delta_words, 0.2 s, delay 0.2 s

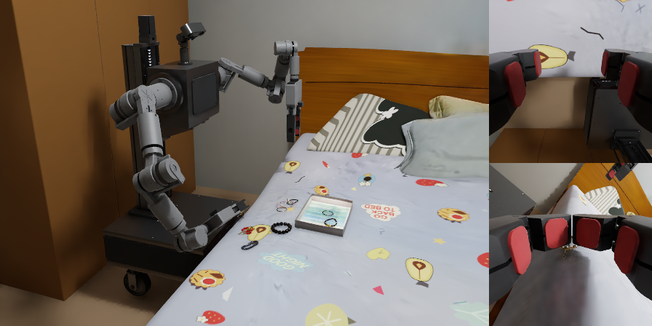R -24 852 1738, 45 13 88, 70 -67 -26, 1. L 257 638 2156, 3 100 -4, -35 -3 -94, 106. Base. Camera 1391, 0 34 94, 100 0 0

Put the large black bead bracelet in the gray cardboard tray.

R left 7 up 26 away 3 tipaway 0 close 1 L right 0 B500500500
